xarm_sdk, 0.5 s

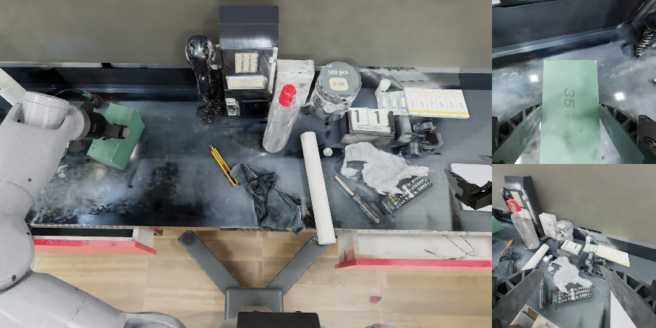R 357 -407 264, 78 30 -55, 37 -93 1, 82. L 520 410 78, 37 -17 -91, -29 -96 7, 74. Camera 114 43 899, 35 0 -94, 1 -100 0
right.set_servo_cartesian([356.7, -407.1, 264.1, 178.6, -56.3, 22.7])
right.set_gripper_position(845)
left.set_servo_cartesian([519.8, 409.5, 78.1, 175.9, -24.0, -15.0])
left.set_gripper_position(757)

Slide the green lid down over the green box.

left.set_servo_cartesian([520.2, 405.2, 71.4, 179.4, -22.6, -16.4])
left.set_gripper_position(609)
